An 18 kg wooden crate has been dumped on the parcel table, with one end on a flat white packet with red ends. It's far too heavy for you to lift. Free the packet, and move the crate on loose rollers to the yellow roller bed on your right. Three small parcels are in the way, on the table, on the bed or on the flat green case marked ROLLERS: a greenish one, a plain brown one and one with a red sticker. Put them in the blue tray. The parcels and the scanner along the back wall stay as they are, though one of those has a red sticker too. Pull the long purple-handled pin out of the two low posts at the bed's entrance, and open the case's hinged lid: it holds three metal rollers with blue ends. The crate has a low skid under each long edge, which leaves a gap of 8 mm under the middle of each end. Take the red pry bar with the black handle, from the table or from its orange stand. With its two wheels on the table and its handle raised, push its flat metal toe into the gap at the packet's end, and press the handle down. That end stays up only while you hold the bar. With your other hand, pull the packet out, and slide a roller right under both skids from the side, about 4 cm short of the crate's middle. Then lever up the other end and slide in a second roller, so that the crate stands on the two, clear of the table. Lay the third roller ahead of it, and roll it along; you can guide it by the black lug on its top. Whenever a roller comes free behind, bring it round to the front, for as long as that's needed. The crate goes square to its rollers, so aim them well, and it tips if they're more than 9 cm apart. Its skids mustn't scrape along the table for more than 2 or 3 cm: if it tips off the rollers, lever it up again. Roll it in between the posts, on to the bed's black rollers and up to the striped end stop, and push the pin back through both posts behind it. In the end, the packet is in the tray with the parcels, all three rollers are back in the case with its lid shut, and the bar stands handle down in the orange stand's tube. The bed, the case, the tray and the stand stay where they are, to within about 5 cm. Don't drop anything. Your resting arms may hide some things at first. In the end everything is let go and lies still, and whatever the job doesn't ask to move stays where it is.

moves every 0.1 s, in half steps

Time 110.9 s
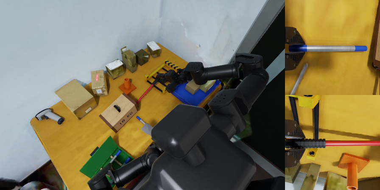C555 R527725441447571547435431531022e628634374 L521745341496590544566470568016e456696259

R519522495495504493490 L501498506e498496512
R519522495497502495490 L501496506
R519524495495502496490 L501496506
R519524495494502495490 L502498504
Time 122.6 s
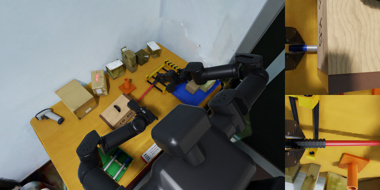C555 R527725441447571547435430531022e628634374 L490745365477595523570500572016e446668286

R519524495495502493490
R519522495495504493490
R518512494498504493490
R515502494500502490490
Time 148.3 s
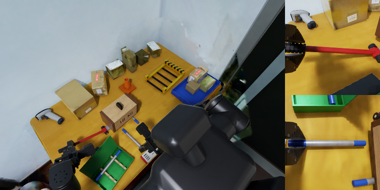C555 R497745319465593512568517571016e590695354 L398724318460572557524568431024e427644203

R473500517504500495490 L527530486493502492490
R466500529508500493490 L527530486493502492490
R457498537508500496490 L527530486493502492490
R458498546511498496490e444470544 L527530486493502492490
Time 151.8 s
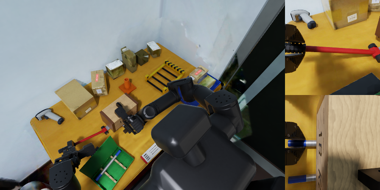C555 R473745350475594523569501572016e562675376 L398724318460572557524568431024e426644203

L531508494487502500490
L531496499485502503490
L530488501482502506490
Re488480511 L529482503482502506490
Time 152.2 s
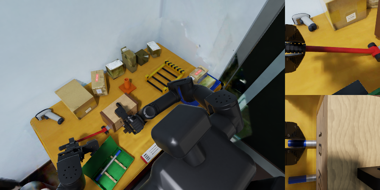C555 R473745350476594523570501572016e562674376 L400718319455573551519564425023e424645208

Re487476513 L526482503484500507490
L522482502482500509490
L520480503484500510490
L520472513487502513479
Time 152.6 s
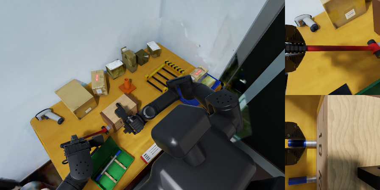C555 R473746350476594523570501572016e560671377 L404713320448575542515556418022e422645215

Re489484507 L520472513487502513479
Re488480508 L520474513488502511479
L517476514490500512490
L495480496492500509490
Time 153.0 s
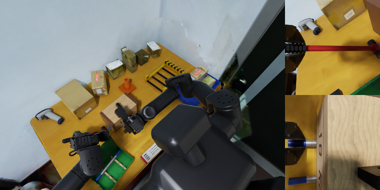C555 R473746350476594523570501572016e559669379 L407708323442573536509550414022e420645222

L475488477495502503490e507498469
R499498502502500501514e489484507 L457486461501500498490e516494429
R497498500502500501514e488480508 L455484456508502493490
R499500502501500498511 L464470458515506484490
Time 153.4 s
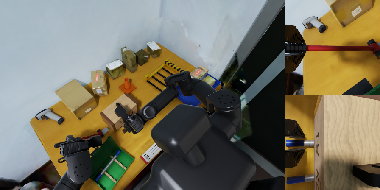C555 R473744350475594524570500572025e558666380 L399706315446575539510552415022e424642210

R504508495500500497505 L472458462520508478490
R509494492 L468442466526508477490
R512478489 L468444464527508476490
R518452487501496498500e499466517 L465446464526506477490
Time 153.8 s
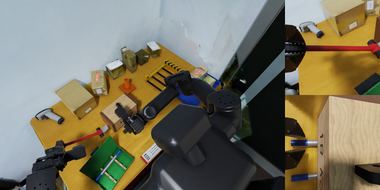C555 R475741349476594524569499572028e558665380 L395697308464575556515564424022e434637191

R523430490504494498500e497452523 L468450464524506476490
R532434511516484493526 L480456474522510479490
R538448523524476489526 L486462479518512484490
R526474516516486493519 L496478489510508490490
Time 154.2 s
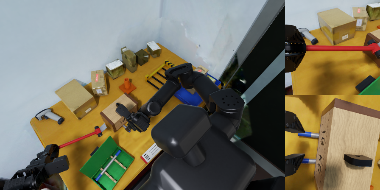C555 R480728351477592533561487578050e557655385 L393690303480570568519571432022e439636185

R524474514515486491508e490444515 L507486498508508493490
R536464522521478486500e491424518 L531484507509518492490
R531454528524472489500 L543490514505522497490
R531462522519470489500 L552496524503524500490
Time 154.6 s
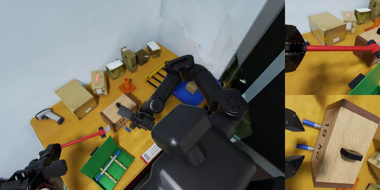C555 R486720355477588542546471584054e556643387 L399688305491568573513573433022e439636185

R526470516513468490500e508432512 L567500531502526501490
R520476511510468490500e504426508 L567502531500526503490
R514480511510466490500 L572502532500528503490
R511488506505464491500 L572502532500528503490
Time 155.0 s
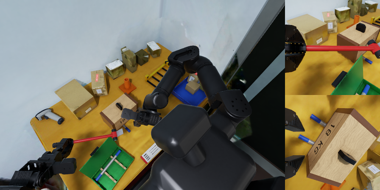C555 R489715357472586542521463591054e558631389 L412688312503568574499574432022e435637189

R510492503502462491500 L571504529500526503490
R510490503503464490500e513444500 L571504529502526501490
R510490500503464490500e510446498 L573504531500528500490
R507488503505462491500 L571504529499528502490
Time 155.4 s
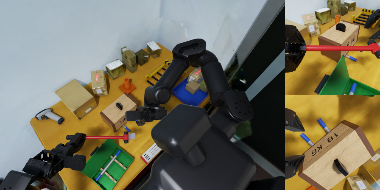C555 R491712356466588534492461592054e562621389 L426689318516567572485574434022e431637195

R510492503502464491500 L570504528500526503490
R509490502502464491500 L570504528500526503490
R504486501502464491500 L573504528500528503490
R503484500502464494500 L570504528499528502490
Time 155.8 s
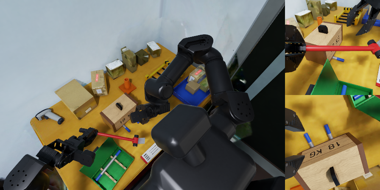C555 R493710357464590526464461585054e566617390 L440690324528568568470573439022e426638203

R503486500502464494500 L566504533499528502490e476522555
R504486498501464493500 L559504535500528503490e475528562
R504484498501464493500 L554504541500528503490
R504486498503464493500 L549508544497528503490
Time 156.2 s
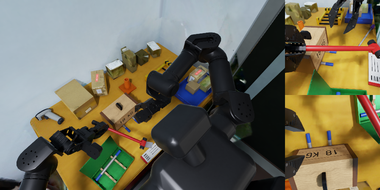C555 R494708357463591517440462570054e571615390 L453691332540569560456572446022e421642218

R505486497503464493500e532508505 L545508552497530503490
R505486497501464493500e540506504 L537506556499530504490
R508488496499464492500 L535506559498530506490
R511490496502464491500 L532508559496530505490
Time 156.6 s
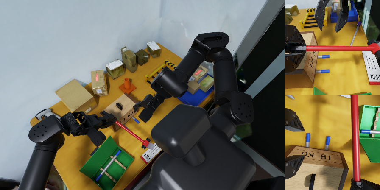C555 R494704356464593509421465550054e579614390 L462693344550572548443570457022e419644240

R516494500502464491500 L534508560496532505490
R517496501500464490500 L529508559498530506490e525510625
R517496504502466488500 L524506550499524504490e530508603
R515496504502466488500 L520504542499518502490
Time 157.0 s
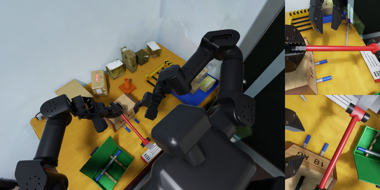C555 R496702355469595500408470524054e588610389 L468695355557574536433567468022e422645262

R511494506503466493500 L508502522499510502490
R509496505504468495500 L501496508
R507496501504470501500 L496498499
R503496500506470505500e531518499
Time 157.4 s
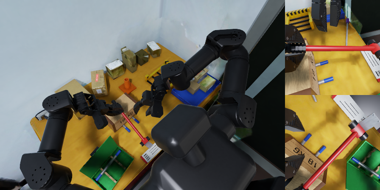C555 R496699355469595497405469498054e594610387 L469695357557574535432566470022e424645268

R499496494507472511500
R498498490507476516500
R498500486508476519500
R497498485508476522500
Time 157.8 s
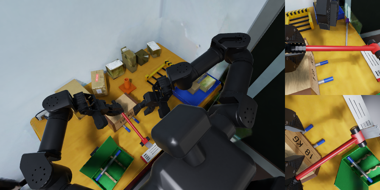C555 R494697353456590496413456476054e602614387 L469695357557575534431566470022e424644268

R496498486508476525500
R494498485507476523500
R496500486508476522500
R494500488510476523500
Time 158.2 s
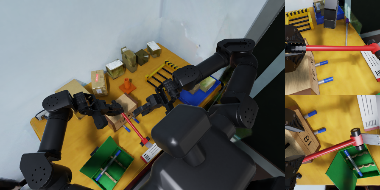C555 R491695349440579493430443456054e610620385 L469694357557574534431566470022e424644268

R494500488507476523500
R496500489506478521500
R500506497504488511500
R501508496504492508500e512522494
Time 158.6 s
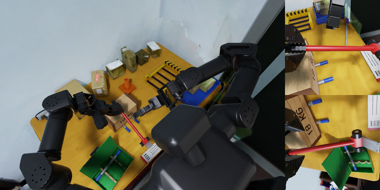C555 R490693347430571487446437444054e615624383 L469694357557574534431566470022e424644268

R499504494504488511500e515522494
R495500493503486515500
R494502501502492510500
R500504497504492508500
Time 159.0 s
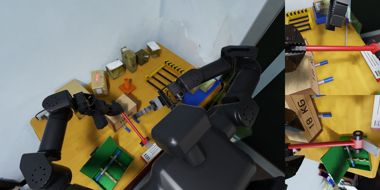C555 R488692345425564483459434437054e617627382 L469694357557574534431566470022e424644268

R498502493506486512500
R501508498501492506500
R505512504
R503510503
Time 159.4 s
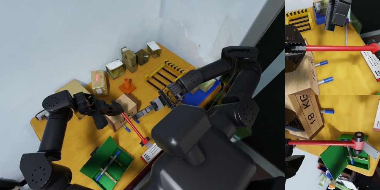C555 R488691345423560480465434434054e618628381 L469694357557574534431566470022e424644268

R504510501
R504510501
R504510501
R504510501
R504510501
R502506501
R502504501
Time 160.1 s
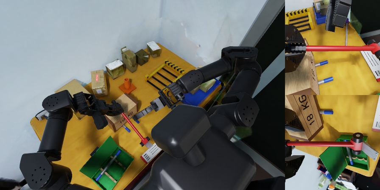C555 R488692345423561480465433434054e617628382 L469694357557574534431566470022e424644268

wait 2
R488510498
R477518494
R473524489498500499500
R475526490
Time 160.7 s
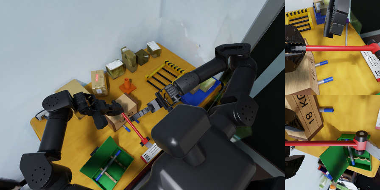C555 R484695344423560480464433435054e611625385 L469694357557574534431566470022e424644268

R482522491
R485516493
R485512493
R485510496
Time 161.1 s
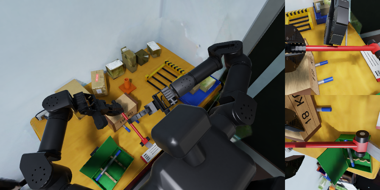C555 R481699343423561480463433435054e604624388 L469694357557574534431566470022e424644268

R485506496
R488500498
R490500497
R487502497
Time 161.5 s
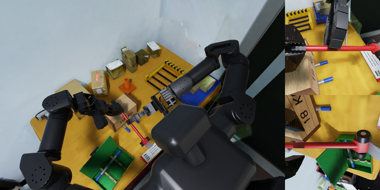C555 R479701342423561480463433435054e601624389 L469694357557574534431566470022e424644268

R485502496
R490500497500500500460
R494496498500500500460
R494494501502500501460
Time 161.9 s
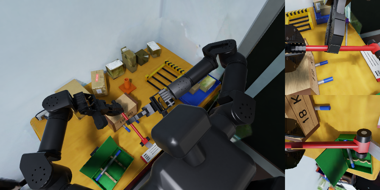C555 R478701342424561480463433435021e599624389 L469694357557574534431566470022e424644268

R496494502502500501473
R497498503502500501485
R497498503502500501487
R497498503500502500487
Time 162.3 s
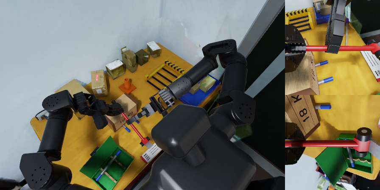C555 R478701341423561480464433435014e599624389 L469694357557575534431566470022e424644268

R497498503500502500486
R497498503
R497498503
R497498503
R497498503
R497498503
R497498503
R497498503
R497498503
L500500500500500500532
L500500500500500500532
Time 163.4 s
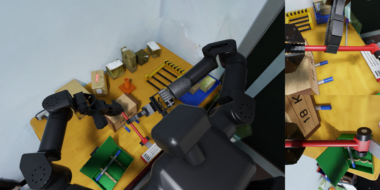C555 R478701342423561481462433436014e599624389 L469694357557574534431566470033e424644268

L500502500500500500528
R501498493 L500502500500500500511
R502498494
R501498496
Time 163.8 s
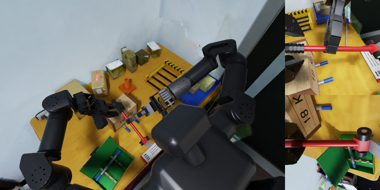C555 R477701342423561481463433435014e599624389 L469694357557574534432567470052e424644267

R501498496
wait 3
L491488495
L482476491
L462466480499492502500
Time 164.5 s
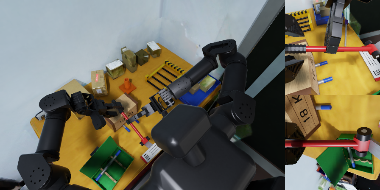C555 R478701342423561481463433435014e599624389 L467691355558574534432567470052e423643266

L450462470496488502500
L464474478499492502500
R500490510495506496490 L464490474496482502500
R498480519489512491490 L455498461490468502500
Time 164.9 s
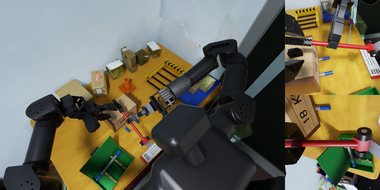C555 R478700343424563481459432439014e600623389 L458687349552576539436565459052e420640255

R495464532487520487490 L445500450487462503500
R493454541485526483490 L453500450489464501500
R492448542483526483490 L456502446489466501500
R491448544483526483490 L459502446487466503500e501506413
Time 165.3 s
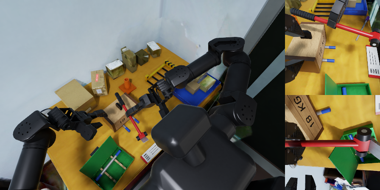C555 R478692350431571485440432457014e601619388 L446688339539580545450560437052e418638235

R491450547484528485490 L464504443487464503500e506506413
R491450544484526485490 L471506441490464500500
R492452542483526483490 L474508440490466500500
R491450544483526483490 L477506446490464500500
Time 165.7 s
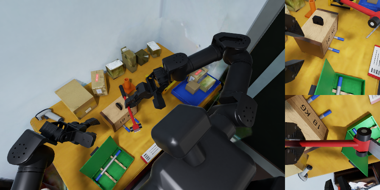C555 R477683358438578488425437480014e601615387 L439689327526584548469554422052e420638218

R492454542483526486490e493492499 L482506455491464495500
R491456544482526488490e494498501 L486506460491466492500
R492468542478526492490 L486506466492464491500
R491474544477526497490 L491506470493464489500
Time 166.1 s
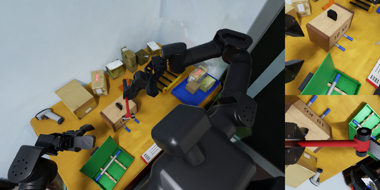C555 R475675366442580487419442504014e601614387 L435690320517586549495550414052e424637207

R495484545474524500490 L493506471493464489500
R495488547473526504490 L490506471493464489500
R495492547472526509490 L490504471493466489500
R495494545472526509490 L489504473493466489500
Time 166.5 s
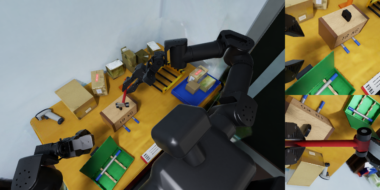C555 R474672375436575483424442530014e604617387 L432691314511587548522545413052e428636199

R496496546472526509490 L487502474493464489500
R496496546472524509490 L489500473493464489500
R496496546471524507490 L490500474495464491500
R495496547472526509490 L487500474495464491500
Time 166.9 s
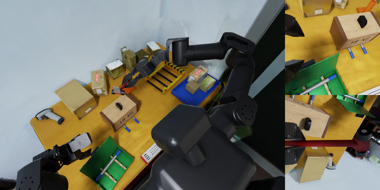C555 R473670384428566481436446554014e607621386 L429692308505589546549538421052e431636195

R495496547472526509490 L487500474493464492500
R498498544472526509490 L486500476493464492500
R496496546472526509490 L489500473495464491500
R496496546472524509490 L486500473495464491500
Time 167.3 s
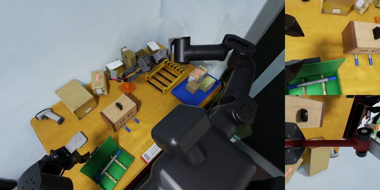C555 R472668393420557482452455575014e610623385 L426693302500591542571530436052e432635193

R495496547472524509490 L486500473495464491500
R496496546472524509490 L486500476495464491500
R496496543472526509490 L486500476495464491500
R495496545472526509490 L486500476496466492500
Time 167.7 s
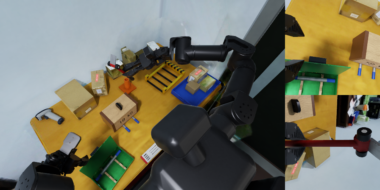C555 R470667403413548487470469590014e611625385 L424694297496593538588521457052e432634193

R496498546472524509490 L483498476499464492500
R497500549474524510490e502520501 L482498475500462490500
R497506549478522511490e502522501 L477496474502462491500
R497514549480522512490 L477498474505462491500
